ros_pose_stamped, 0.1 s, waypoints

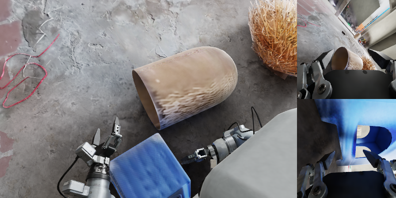R 212 -162 81, 33 93 -14, 3 14 99, 89. L 417 33 446, 76 -63 -18, -32 -59 74, 101. Camera 107 105 1201, 35 -27 -90, -61 -79 0
right_pose: {position: {x: 0.2124, y: -0.1624, z: 0.0805}, orientation: {x: 0.120, y: 0.747, z: 0.644, w: 0.117}}
right_gripper: {position: 0.0890}
left_pose: {position: {x: 0.4171, y: 0.0335, z: 0.4461}, orientation: {x: 0.765, y: 0.059, z: 0.460, w: 0.447}}
left_gripper: {position: 0.1014}

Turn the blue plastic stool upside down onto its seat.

right_pose: {position: {x: 0.2166, y: -0.1332, z: 0.0745}, orientation: {x: 0.125, y: 0.746, z: 0.644, w: 0.116}}
right_gripper: {position: 0.0883}
left_pose: {position: {x: 0.4284, y: 0.0042, z: 0.4697}, orientation: {x: 0.781, y: 0.064, z: 0.427, w: 0.452}}
